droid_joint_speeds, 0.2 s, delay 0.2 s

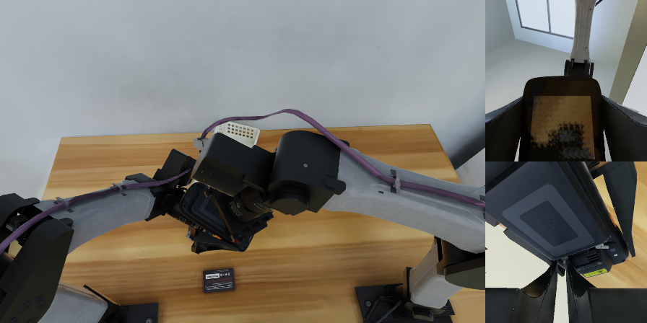R joints 71 107 111 -72 2 42, 119 60 227, 16 36 -92, 50 -83 -24, 8. L joints -32 91 42 -19 82 -114, 134 41 195, -49 -87 -12, 87 -49 -1, 75. Camera -47 72 742, 52 -7 -85, -8 -100 4

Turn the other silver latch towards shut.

[-0.01, 0.01, 0.01, -0.02, 0.06, 0.10, 1.00, 0.00, 0.00, 0.00, 0.00, 0.01, 0.01, 0.61]
